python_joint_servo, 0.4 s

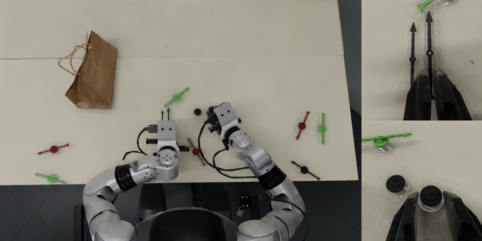R joints -25 -41 28 -13 50 39 -8, 328 -94 16, 71 40 -58, 49 -87 -1, 24. L joints -39 30 -54 -24 -93 24 87, 268 43 18, 65 1 -76, -1 -100 -1, 3. Camera 149 7 860, 18 0 -98, -2 -100 0
right.servo_j([-0.430, -0.714, 0.482, -0.223, 0.879, 0.675, -0.142])
right.gripper.move(0.024)
left.servo_j([-0.681, 0.529, -0.939, -0.416, -1.619, 0.423, 1.518])
left.gripper.move(0.003)

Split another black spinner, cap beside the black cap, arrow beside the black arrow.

right.servo_j([-0.419, -0.719, 0.487, -0.217, 0.870, 0.665, -0.125])
right.gripper.move(0.000)
left.servo_j([-0.671, 0.534, -0.949, -0.423, -1.615, 0.421, 1.510])
left.gripper.move(0.000)
